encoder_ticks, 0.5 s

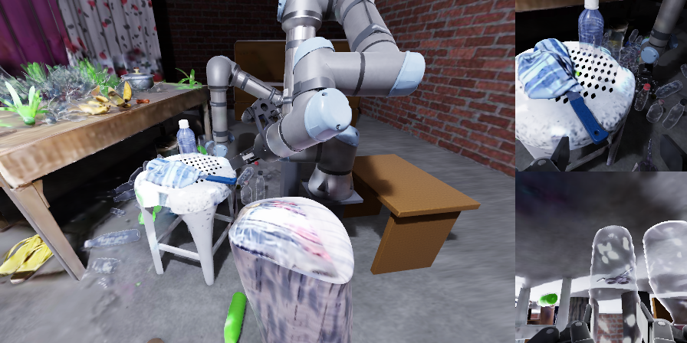R joints -98 -153 -116 -44 137 38, 343 -219 116, -35 79 -51, -91 -41 0, 46. L joints -13 -73 -135 -109 57 145, 303 288 518, 39 -72 -57, -84 -54 11, 87. Camera 353 847 778, -13 -87 -47, -99 15 0
929,308,734,1547,3602,2482,46,1897,1219,517,804,2693,3698,87

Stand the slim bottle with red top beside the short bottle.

929,277,749,1564,3601,2484,11,1897,1219,517,804,2693,3698,88
